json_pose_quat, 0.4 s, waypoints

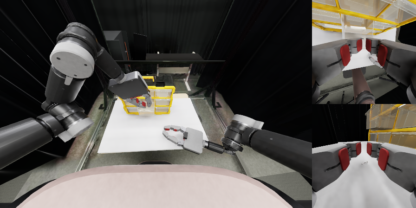R 358 -63 57, 36 93 -4, 93 -37 -1, 24. L 452 55 231, 26 -30 -92, -2 -95 30, 19. Base. Camera 78 -1 669, 66 -1 -75, -1 -100 0
{"right": {"position": [0.358, -0.063, 0.057], "rotation": [0.392, -0.598, -0.404, -0.570], "gripper": 0.024}, "left": {"position": [0.452, 0.055, 0.231], "rotation": [0.154, 0.980, 0.009, 0.130], "gripper": 0.019}, "base": [0.000, 0.000, 0.000]}

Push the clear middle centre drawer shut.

{"right": {"position": [0.359, -0.062, 0.057]}, "left": {"position": [0.435, 0.057, 0.230], "rotation": [0.153, 0.980, 0.012, 0.130]}, "base": [0.000, 0.000, 0.001]}
